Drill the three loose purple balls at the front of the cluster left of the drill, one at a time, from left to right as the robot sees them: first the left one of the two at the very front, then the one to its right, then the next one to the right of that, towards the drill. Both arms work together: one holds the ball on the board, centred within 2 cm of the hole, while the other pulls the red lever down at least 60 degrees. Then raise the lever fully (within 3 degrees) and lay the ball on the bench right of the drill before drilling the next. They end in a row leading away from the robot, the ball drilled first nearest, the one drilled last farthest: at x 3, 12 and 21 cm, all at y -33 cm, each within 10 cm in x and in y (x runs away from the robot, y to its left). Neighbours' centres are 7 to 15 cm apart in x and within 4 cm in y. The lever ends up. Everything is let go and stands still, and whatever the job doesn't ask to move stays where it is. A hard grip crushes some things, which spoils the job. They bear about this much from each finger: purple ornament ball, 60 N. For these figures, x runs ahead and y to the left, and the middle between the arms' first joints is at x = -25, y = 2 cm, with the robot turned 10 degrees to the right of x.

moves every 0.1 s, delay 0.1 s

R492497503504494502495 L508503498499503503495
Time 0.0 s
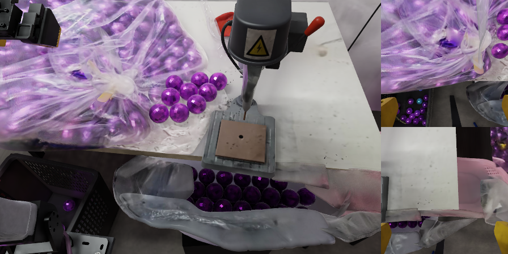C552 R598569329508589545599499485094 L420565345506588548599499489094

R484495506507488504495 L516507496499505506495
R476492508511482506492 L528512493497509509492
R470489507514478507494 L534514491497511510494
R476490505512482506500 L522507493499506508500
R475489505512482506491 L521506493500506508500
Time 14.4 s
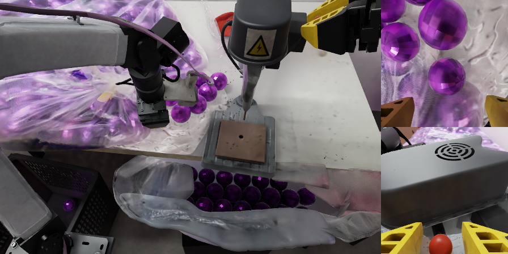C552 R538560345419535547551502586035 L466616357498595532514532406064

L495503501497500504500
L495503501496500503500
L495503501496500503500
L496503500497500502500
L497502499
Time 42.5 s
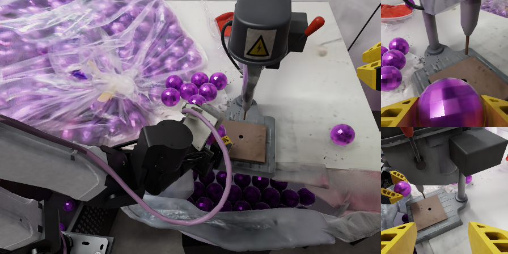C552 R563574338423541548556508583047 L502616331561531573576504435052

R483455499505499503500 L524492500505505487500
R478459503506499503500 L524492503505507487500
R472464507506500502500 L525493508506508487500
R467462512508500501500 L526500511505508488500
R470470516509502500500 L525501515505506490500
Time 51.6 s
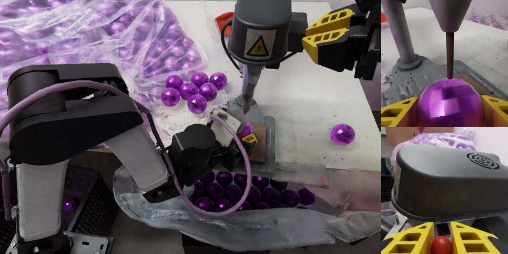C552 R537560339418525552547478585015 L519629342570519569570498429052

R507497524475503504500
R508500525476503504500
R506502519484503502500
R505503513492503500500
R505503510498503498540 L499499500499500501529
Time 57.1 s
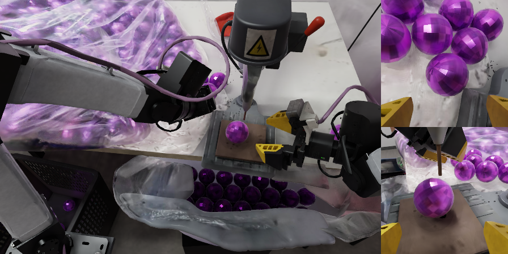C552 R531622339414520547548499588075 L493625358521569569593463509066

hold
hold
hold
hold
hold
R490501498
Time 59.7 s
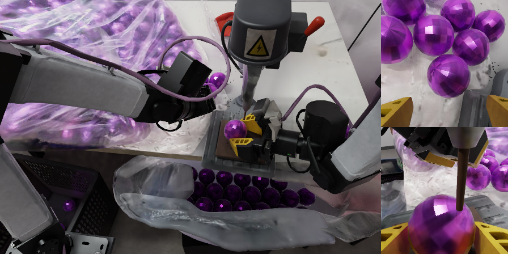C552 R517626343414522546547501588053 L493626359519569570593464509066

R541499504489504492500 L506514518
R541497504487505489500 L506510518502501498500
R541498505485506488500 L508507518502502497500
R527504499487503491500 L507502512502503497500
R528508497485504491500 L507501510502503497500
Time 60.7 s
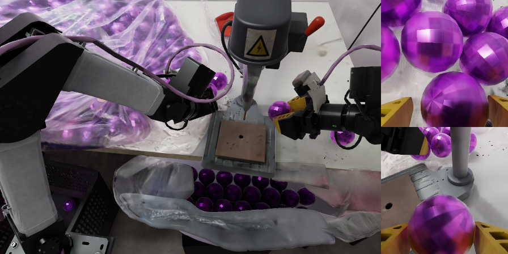C552 R543623353430547554564507577053 L494635366518570570593466511066

R538496508488509489500 L504499504501502498500
R539496508488509489500 L503499504
R537496507489508489500 L503498503
R537499508488509489500 L503498503
R538504508487509489500 L503499503
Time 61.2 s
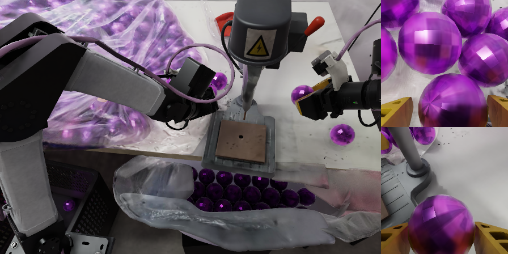C552 R560618363446561558575504566053 L495635367518569570593465511066

R537507508486509490500 L502499502
R539513509487510490500 L502499501
R538518510488511490500
R533520508489510490500
R527527507490509491500
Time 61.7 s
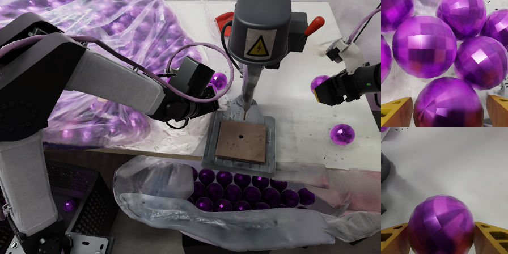C552 R573619370460572557583501556053 L495635368520568570593464509066

R521531506491509491500
R514533503492507493500
R509531502494506495500
R506523500497503498500
R503519498498502500500
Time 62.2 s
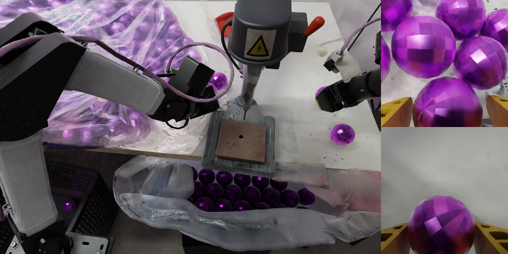C552 R582632373475581552588497547053 L495635368521568570593463509066

R500514496
R499511493497501501500
R499508493497500501519 L499501500499500500495
R499507493497500501519 L499501500499500500495
R499507492497500501513 L499501500499500500491
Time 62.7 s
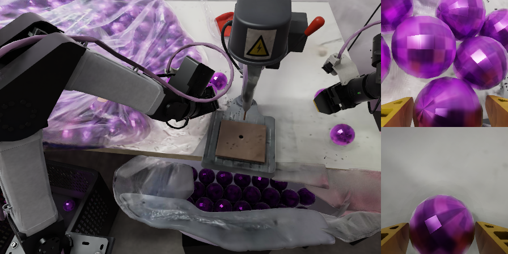C552 R582635374476581553588496546059 L495635368521568570593463509064

R499507492497500501500 L500501499500500500491
R499506493497500501500 L501501499500500500491
R499504495 L500501499500500500491
R499502497 L500501499500500500491
R499502497 L500501499500500500491
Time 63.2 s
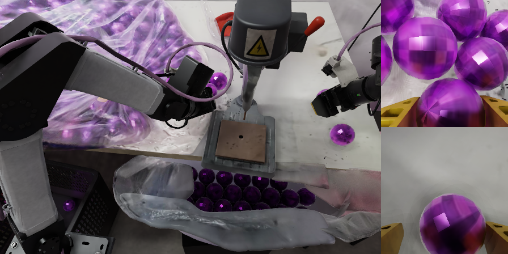C552 R582636373475582552588497547071 L495635368520569570593463509051

R499502497 L500501499500500500495
R499502497 L500501499500500500495
R499490490497499502500 L500491497501502501495
R498477484496498502500 L499481494502503502506
R495456480500494505500 L500469491508508502500
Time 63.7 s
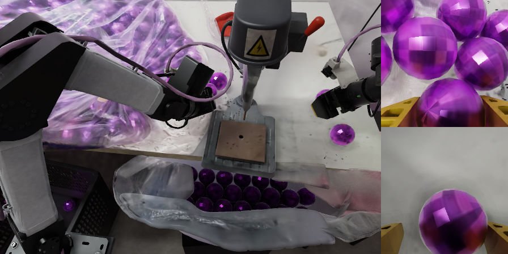C552 R582637371475583549588500547071 L495635368520569570593464509050

R493432481507491508500 L500458489514512502500
R490423485512489509500 L502457486516514502500
R485427487513488510500 L506460486517513501500
R480437487512487510500 L508464486516513500500
R484456489509490508500 L506472490513509500500
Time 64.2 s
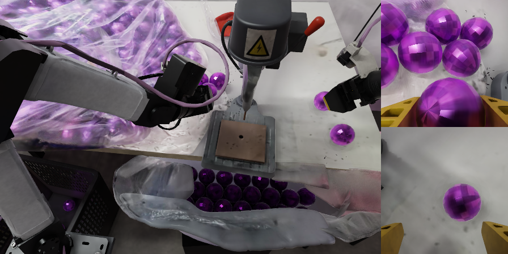C552 R580621364466580549585505552071 L493627364527562574594466495050

R484456488509491508495 L505474489513508500500
R484451487510491508495 L507474486514509499500
R481444484512490509491 L507473481515510499500
R485451489511491507492 L505475487513507499500
R485450489512491507494 L507474488514507498500
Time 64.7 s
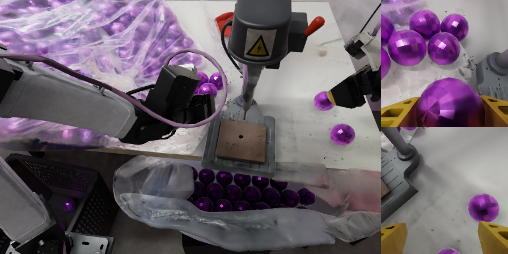C552 R574609358453573549579510560065 L494623357535555576593470478050

R484449488511490507500 L506476487515507498500
R482444484512490508500 L506478481516508499500
R486450488512492507500 L505478486514506498500
R485449486512491507500 L507476488514506497500
R484449484511491508500 L509475487515507497500
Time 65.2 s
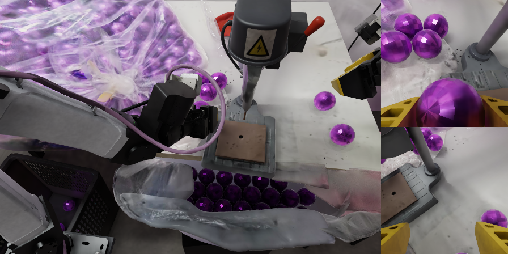C552 R568596353443565550573511568059 L496622350544547577590474465050

R482444481512490509500 L510477481516508497500
R485452485511492507500 L508479486514506497500
R484450483512491507495 L510479488514506496500
R483449482512491508495 L513479489515507496500
R481444479512490509491 L517482485516509496500
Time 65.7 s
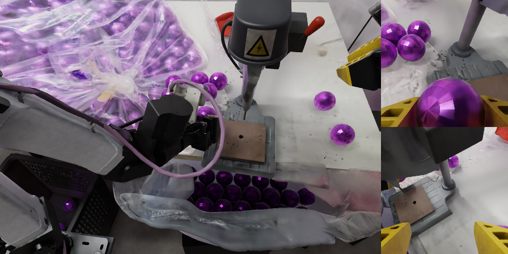C552 R564584348434556550566512574057 L498621345551538577586479453050

R485452482511492507491 L514487488513507497500
R485450483512492507494 L515494493512507498500
R484449483513492507500 L517496497513508499500
R483444483514492508500 L521499496514510499500
R473445489515492507500 L524503495514512500500
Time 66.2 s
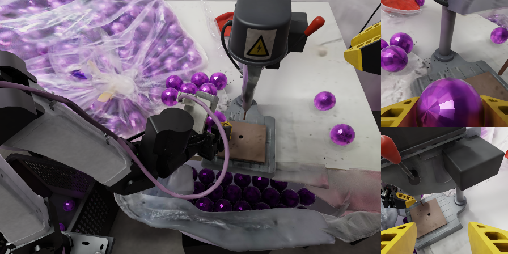C552 R559570343425546548559511580047 L504621342560528575580487441050

R465451495515493506500 L526502495514513500500
R467461499512495505500 L524497497512511499500
R471473504510497504500 L525493498510508497500
R477484508507500502500 L525490499508506496500
R479492509506501501500 L522494499506505497500
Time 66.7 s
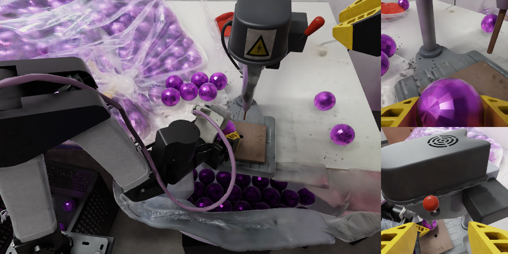C552 R548559343419536547552505585047 L510628342566524571574498433050

R484493508506502500500 L518495499504504497500
R489493507506502500495 L515496498503503498500
R491492504506502499495 L514497497502503498500
R491492502506501499491 L513497497501503499500
R492493501505500499493 L512498497
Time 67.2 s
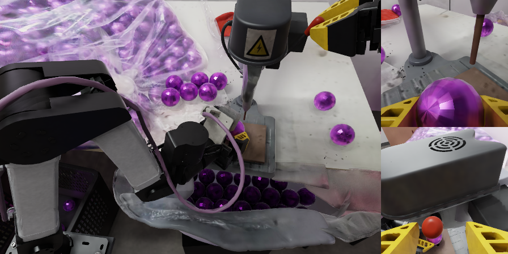C552 R542561345419536546551506586041 L514628343568521570572499431050

R492493500505500499495 L511499498
R492494500505500499500 L512500497
R492495500504500500500 L510500498
R495494500504500500500 L508500497
R498491501505500500500 L506500497
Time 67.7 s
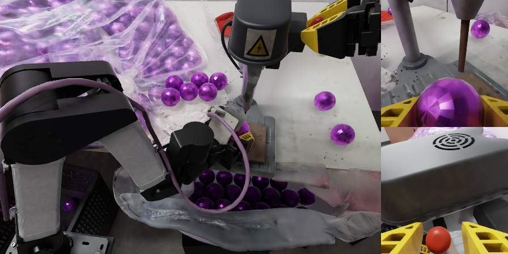C552 R539562345418536545550506586035 L517628342569520570571499430050

R499490500505500499500 L505500497
R499490500505500499500 L505500498
R499490500505500499500 L505500498
R499490500505500500500 L505500498
R499490500505500500500 L503500498
R499491500505500500500
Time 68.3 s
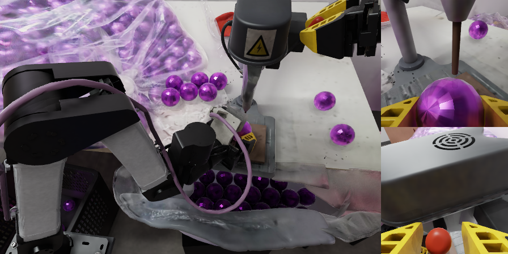C552 R538562345418536545550506586035 L518628342569520569571498429050

R499492499504500500500
R500493499503500500500
R500494499
R500497500
R500498500
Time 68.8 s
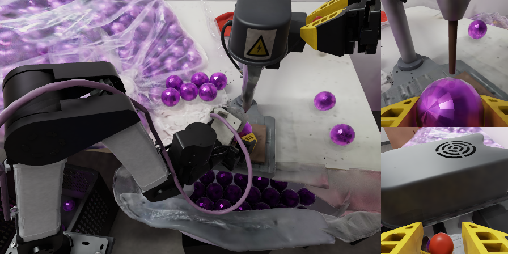C552 R538560345418535546550503587035 L518628342570520569571499429050

hold
hold
R500499500500500500495
R500499500500501500495
R500500500500501500491
R500501500500500500491
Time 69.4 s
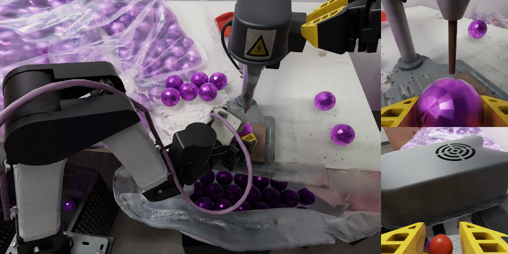C552 R538560345418534547550502586029 L518628342570520569571499429050

R500501500499500500491
R500502500499500500491
R500502500499500500491
R500502500499500500492
R500502500499500500493
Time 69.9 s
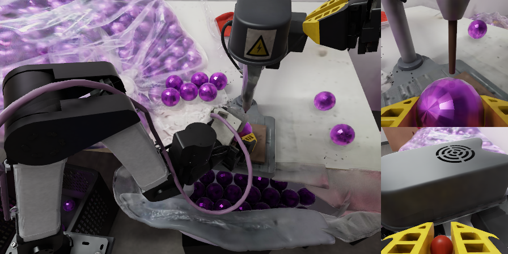C552 R538559345419534547551502586015 L518628342570520569571499429050

R500502500499500500495
R500502500499500500495
R498503493507500498506
R496504485514500497500 L500501500
R494507479522500495500
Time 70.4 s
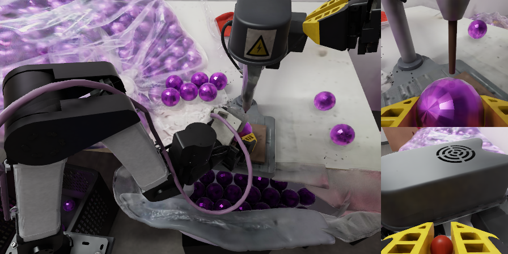C552 R538559345419533548551499586015 L518628342570520569571499429050

R493510477523500494500 L500502500
R493513479523499495500 L500502500
R494514481522499495500 L500502500
R494516483522498495500
R494518484522498494500
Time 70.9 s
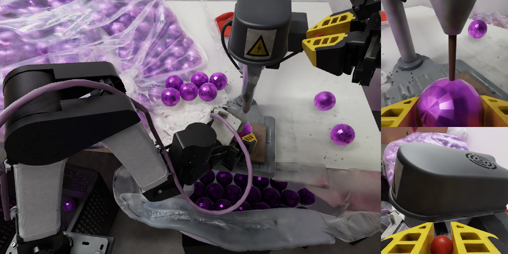C552 R537561337422521559551466579015 L518629342570520569571499429050

R494520485522498494500
R494522486523498494500
R495524488523498493500
R495525489523498493500
R496522493514498495500
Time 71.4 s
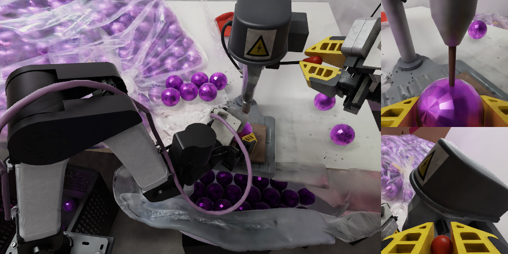C552 R535565331423505563547438563015 L518629342570520569571499429050

R496521495513499495500
R497520495512499495500
R497522495513499495500
R497519497509499496500
R497519498508499496500
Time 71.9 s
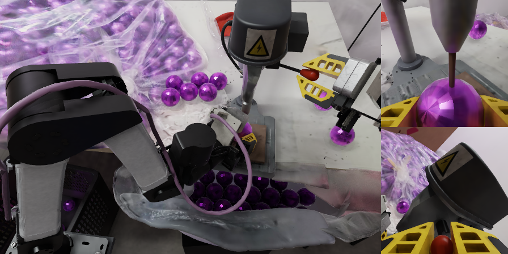C552 R535568329422495563544424549015 L518629342570520569571499429050

R497520498508500496500
R497521498510500495500
R497522498510500495500
R497520499506499496500
R497517500503499497500
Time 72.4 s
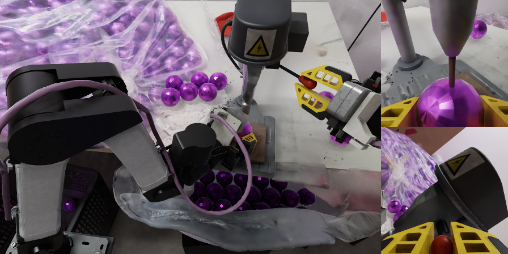C552 R535571327422488562542417537015 L518629342570520569571499429050

R498516501500499497500
R498515501498499497500
R498515502497500497500
R498515502497500497500
R498515502497500497500
R498515502497500497500
R498515502497499497500
R499500504489499499500
R501486507481499501500
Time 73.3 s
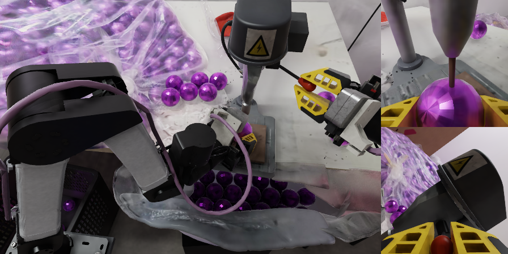C552 R534571327422487561541416534015 L518629342570520569571499429050

R501486507481500501500
R502483509479500502500
R503482510479500503500
R503480513476500505500
R504481515476500506500
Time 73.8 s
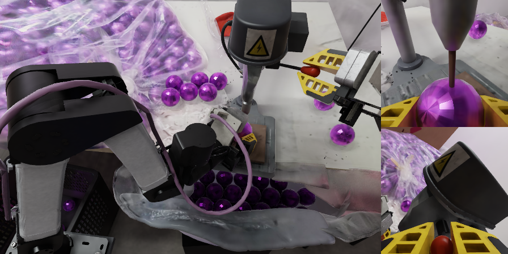C552 R535566330422502562543430557015 L518629342570520569571499429050

R504483516476500506500
R504484517476500506500
R504485518476500506500
R504487518476501506500
R505489520477501506500
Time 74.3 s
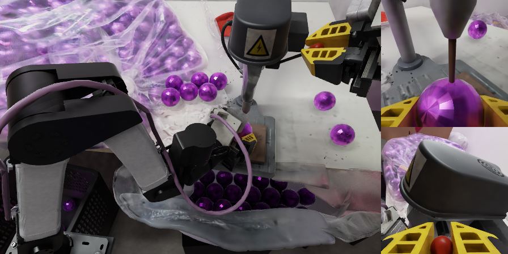C552 R536562335420518558547458578015 L518629342570520569571499429050

R505492521476501506500
R506495523476501506500
R506497524476501506500
R506500524476501505500
R506502525476501505500
